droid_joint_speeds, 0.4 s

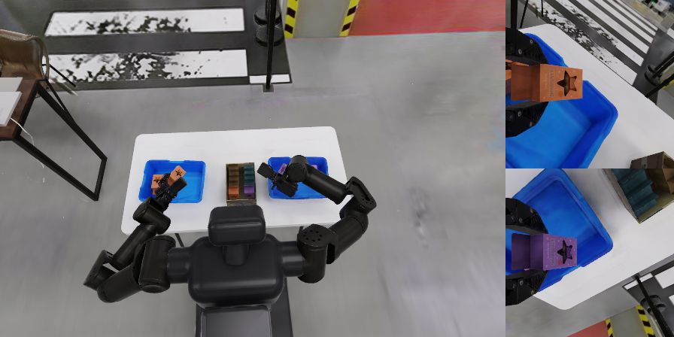R joints -54 -51 58 -118 -112 89 -82, 445 -244 203, 60 -21 -77, 60 -52 61, 50. L joints 10 49 -11 -132 -2 56 -9, 472 314 148, 78 -1 -62, -49 -63 -60, 50. Camera -140 -38 1397, 46 -3 -89, -5 -100 1

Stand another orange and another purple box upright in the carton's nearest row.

[-1.15, 0.28, 1.24, 0.14, -0.20, -0.01, 0.42, 0.56, -0.31, 0.28, -0.49, -0.06, -0.28, 0.13, -0.13, 0.56]
